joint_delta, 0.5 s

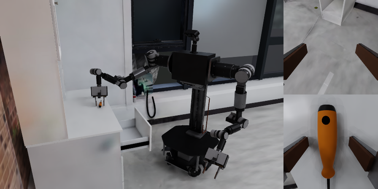R joints 153 -62 -94 -59 29 117 -55, 690 -565 12, 12 13 -98, 73 -69 0, 61. L joints -81 -88 104 -101 15 46 -20, 637 466 -230, 75 0 -66, 0 -100 0, 74. Torso joints 492. Base. Head -28 39. Camera 1808 862 754, -72 -60 -34, -64 77 0

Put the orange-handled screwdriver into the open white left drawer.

R499498504500497500498499
